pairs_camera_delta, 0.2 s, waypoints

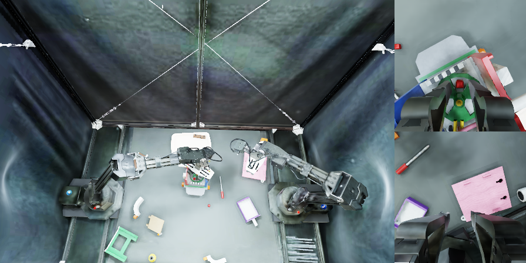R 269 164 1132, -1 44 90, 52 -76 38, 29. L -14 231 1174, -12 57 81, -84 -50 23, 22. Camera 1254, 2 -44 -90

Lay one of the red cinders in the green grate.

R: position x=+0 y=+0 z=+0 | L: position x=+1 y=-7 z=-10 rotation rx=+0.0 ry=+0.0 rz=-0.2 grip=+1
